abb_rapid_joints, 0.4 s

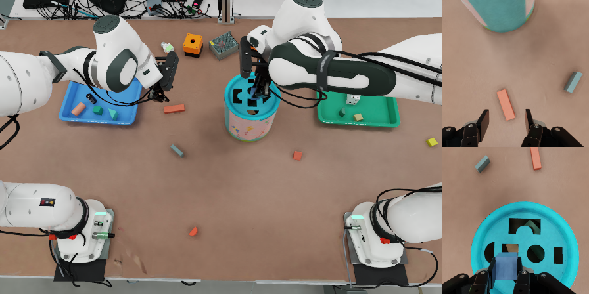R joints 20 2 24 -119 12 128 -54, 394 -93 265, -2 21 -98, 100 2 -2, 29. L joints -1 -5 -33 -138 -18 143 82, 429 220 201, 6 -21 -98, -97 20 -11, 52. Camera -98 3 1024, 36 2 -93, 1 -100 -2
T_ROB_R: MoveAbsJ [20.4,2.0,23.8,-119.4,12.5,128.5,-53.8], vmax, fine, tool0;
T_ROB_R: g_MoveTo 29.3;
T_ROB_L: MoveAbsJ [-1.3,-4.9,-33.0,-138.0,-17.8,142.9,81.5], vmax, fine, tool0;
T_ROB_L: g_MoveTo 52.5;

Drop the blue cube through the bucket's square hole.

T_ROB_R: MoveAbsJ [21.1,3.9,24.1,-120.4,11.3,132.1,-52.7], vmax, fine, tool0;
T_ROB_R: g_MoveTo 0.0;
T_ROB_L: MoveAbsJ [1.4,-9.6,-28.2,-144.6,-17.4,143.1,91.3], vmax, fine, tool0;
T_ROB_L: g_MoveTo 51.9;
